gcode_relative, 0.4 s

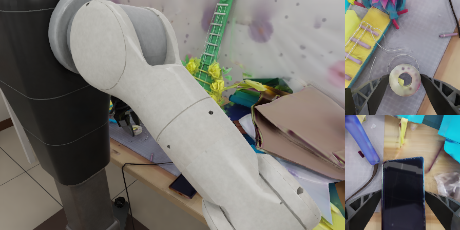R 234 -194 26, 28 1 -96, 3 -100 0, 75. L 257 101 37, 11 -27 -96, -90 -45 2, 54. Camera -249 -491 579, 65 53 -54, 63 -78 0

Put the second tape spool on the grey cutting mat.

T1 G91 G1 X0.0 Y0.5 Z0.0 A0.0 B0.0 C0.0 S64.1
T2 G91 G1 X-0.1 Y-0.3 Z0.2 A-0.2 B0.0 C-0.3 S43.5
